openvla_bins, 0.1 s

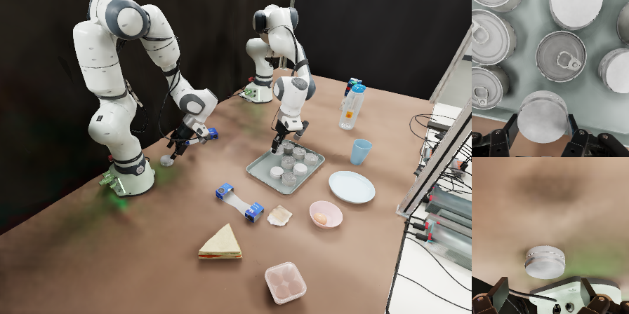R -317 -20 1197, -61 74 28, 39 60 -70, 88. L 198 -44 1213, -15 71 69, -49 56 -67, 63. Camera 801, 0 -77 -64

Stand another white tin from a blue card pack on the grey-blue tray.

128 128 128 128 128 128 255 128 128 128 128 128 128 68
